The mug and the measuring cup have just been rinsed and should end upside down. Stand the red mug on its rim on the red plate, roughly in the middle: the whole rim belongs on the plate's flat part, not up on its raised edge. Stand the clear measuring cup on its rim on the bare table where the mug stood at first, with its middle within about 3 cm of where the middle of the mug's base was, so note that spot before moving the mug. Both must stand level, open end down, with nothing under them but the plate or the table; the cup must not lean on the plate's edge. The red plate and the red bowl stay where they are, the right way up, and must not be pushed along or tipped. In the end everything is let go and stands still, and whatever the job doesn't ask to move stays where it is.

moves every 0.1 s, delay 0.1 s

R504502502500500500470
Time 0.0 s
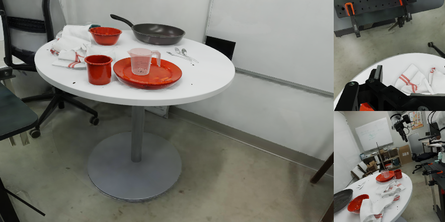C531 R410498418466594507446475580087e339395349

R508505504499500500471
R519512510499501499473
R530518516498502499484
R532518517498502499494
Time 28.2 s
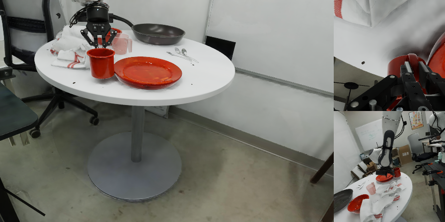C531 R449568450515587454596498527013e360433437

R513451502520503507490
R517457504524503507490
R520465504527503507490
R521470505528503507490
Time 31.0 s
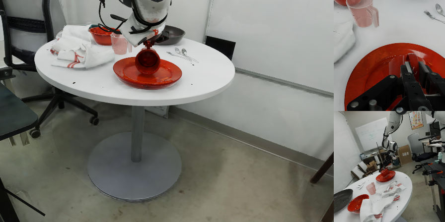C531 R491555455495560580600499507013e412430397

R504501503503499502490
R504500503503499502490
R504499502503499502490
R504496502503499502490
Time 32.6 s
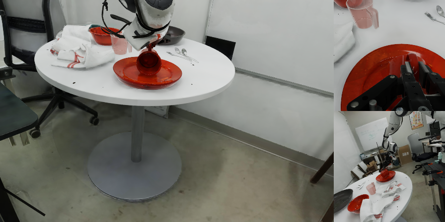C531 R492556456493557582600500509013e414432396

hold
hold
R500501500
R500503500
R500503500500500500514
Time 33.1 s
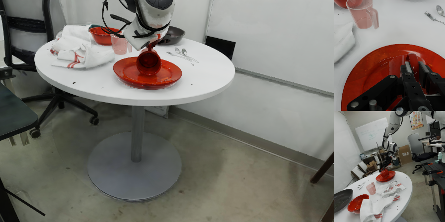C531 R492556456493557582600501508013e414432396

R500503500500500500514
R500503500500500500514
R500503500500500500505
R499503500
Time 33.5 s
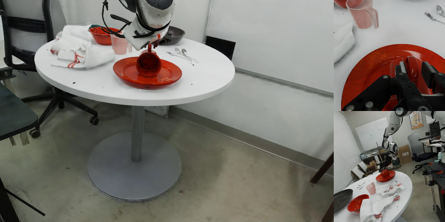C531 R492556456493557582600501508027e414432396

R499503500
R499503500
R500502500
hold
hold
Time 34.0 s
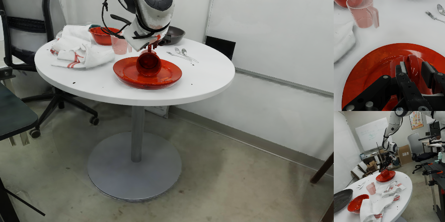C531 R491557456492557581600501508026e414433396

hold
R501500500499500499500
R500500500498500499500
R500501500493500499500
R500502500488500498500
R500502501481501498500
R499499502477501498500
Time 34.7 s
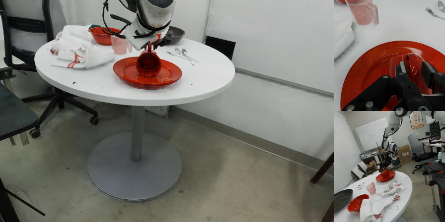C531 R492558456493561579600501509026e413432398

R498496502474501497500
R498494501473501497500
R499495498473501496500
R499496496473502496500
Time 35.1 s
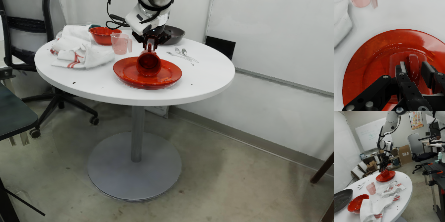C531 R492559458493579561600502509026e408430405

R500496495474502496500
R500497495474502496500
R501496495474502496500
R503497496474502496500
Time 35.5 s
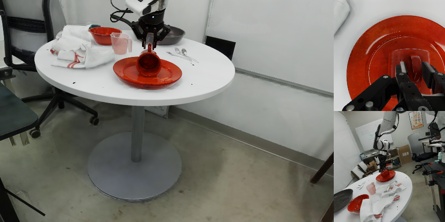C531 R491559458495592538600502509026e401429413

R505499497474501496500
R506502497473501495500
R505503497473501496500
R504503498473501497500
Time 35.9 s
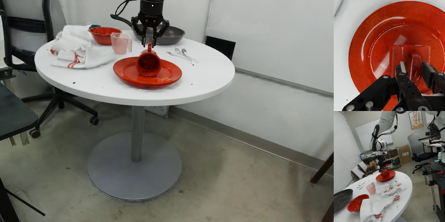C531 R490558458498599510600501508026e394432421

R505502498473501497500
R506501498473501497500
R507500498473500496500
R507499499473500496500
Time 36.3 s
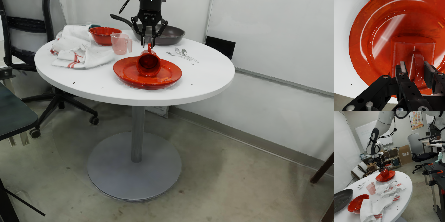C531 R490559457499599487600502508026e391439429

R507499500474500496500
R507499500474500496500
R508499500475500496500
R508498501475500496500
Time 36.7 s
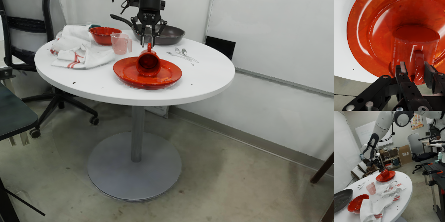C531 R489559457501593463600502507026e389449434

R508498501478499497500
R508498502481499497500
R509498502485499497500
R509498502488500498500
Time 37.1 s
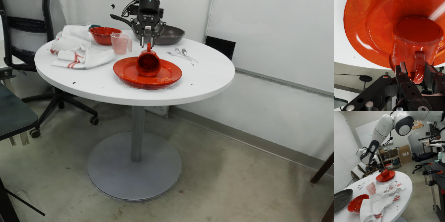C531 R489559457503583444600501507026e391461437

R509497501492500499500
R509496501494500499500
R508495500497499499500
R506495501
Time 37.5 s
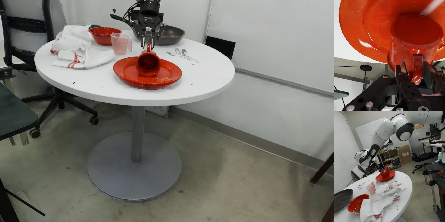C531 R490560457504577437600501507026e394468436

R504495501
R503494501
R503495500499500500474
R502497499500500500474
